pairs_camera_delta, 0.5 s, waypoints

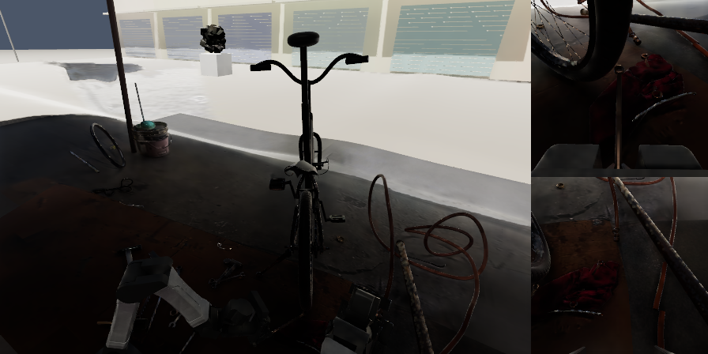R 240 437 729, 42 36 83, 82 25 -52, 73. L 9 537 965, 79 25 56, 44 39 -81, 6. Camera 1010, 0 -90 -45

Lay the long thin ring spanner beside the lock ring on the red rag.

R: position x=+0 y=+1 z=+0 rotation rx=-0.1 ry=+0.0 rz=+0.1 | L: position x=+75 y=+13 z=+18 rotation rx=+0.1 ry=+8.6 rz=+6.0 grip=-6
